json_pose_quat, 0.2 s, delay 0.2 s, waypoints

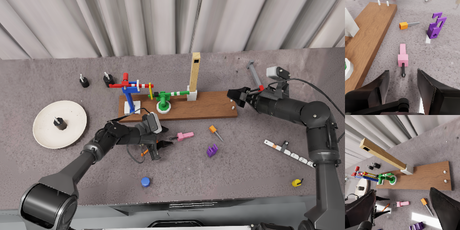R 373 -206 229, 62 54 -57, 13 -79 -60, 90. L 321 25 45, 21 -72 -66, -97 -24 -4, 45. Camera 2 9 852, 45 -1 -89, -3 -100 0
{"right": {"position": [0.373, -0.206, 0.229], "rotation": [0.324, -0.884, 0.049, -0.333], "gripper": 0.090}, "left": {"position": [0.321, 0.025, 0.045], "rotation": [0.239, 0.714, -0.566, 0.336], "gripper": 0.045}}

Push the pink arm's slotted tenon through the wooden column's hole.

{"right": {"rotation": [0.326, -0.883, 0.049, -0.334]}, "left": {"position": [0.321, 0.018, 0.050], "rotation": [0.263, 0.719, -0.548, 0.337], "gripper": 0.046}}
